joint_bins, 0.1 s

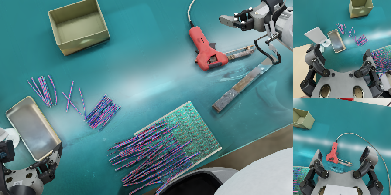R joints 48 -47 -79 -127 47 31 -35, 462 -250 202, 82 11 -56, 16 -99 3, 121. L joints 110 -81 -123 -132 51 -30 -60, 349 348 192, 78 -21 -59, -24 -97 3, 121. Camera 175 149 850, 25 -12 -96, -44 -90 0

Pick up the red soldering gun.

128 128 128 128 128 128 128 255 128 128 128 128 128 128 128 255
